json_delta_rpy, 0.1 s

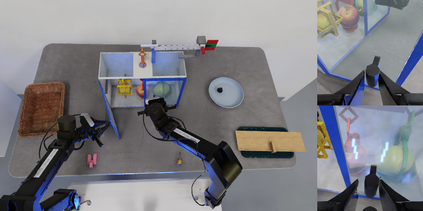R 429 -51 134, 84 13 -52, 17 -99 2, 27. L 314 163 139, 50 -69 -52, -81 -59 0, 17. Camera 7 -18 1002, 42 -6 -91, -3 -100 5

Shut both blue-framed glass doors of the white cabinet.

{"right": {"position": {"x": 0.1, "y": 0.3, "z": -0.5}, "rotation": {"roll": 0.2, "pitch": 0.3, "yaw": 0.0}, "grip": 0.56}, "left": {"position": {"x": 3.1, "y": -8.8, "z": 0.1}, "rotation": {"roll": -0.1, "pitch": 0.3, "yaw": 1.1}, "grip": 0.13}}
